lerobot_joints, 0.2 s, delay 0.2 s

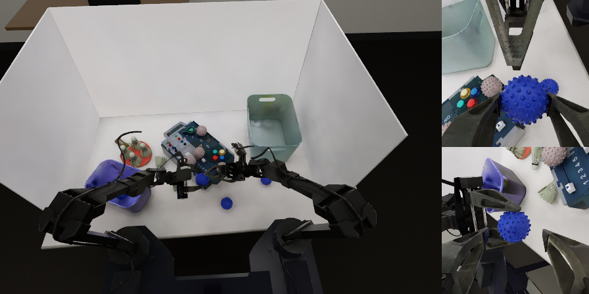R joints 26 -16 55 85 43 -47, 225 -15 238, 15 85 -50, 21 -53 -82, 70. L joints -24 -10 58 -93 46 149, 224 30 212, 14 -85 -50, -96 1 -30, 50. Camera -186 -22 1054, 55 -3 -83, -6 -100 0
{"right_j1.pos": 25.6, "right_j2.pos": -15.7, "right_j3.pos": 55.5, "right_j4.pos": 85.5, "right_j5.pos": 43.1, "right_j6.pos": -47.3, "right_grip.pos": 99, "left_j1.pos": -23.7, "left_j2.pos": -9.5, "left_j3.pos": 57.6, "left_j4.pos": -92.8, "left_j5.pos": 45.5, "left_j6.pos": 148.7, "left_grip.pos": 71}

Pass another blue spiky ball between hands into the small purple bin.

{"right_j1.pos": 28.5, "right_j2.pos": -28.0, "right_j3.pos": 53.9, "right_j4.pos": 46.5, "right_j5.pos": 39.1, "right_j6.pos": 1.8, "right_grip.pos": 100, "left_j1.pos": -3.8, "left_j2.pos": -18.8, "left_j3.pos": 59.9, "left_j4.pos": -66.3, "left_j5.pos": 49.6, "left_j6.pos": 117.1, "left_grip.pos": 51}
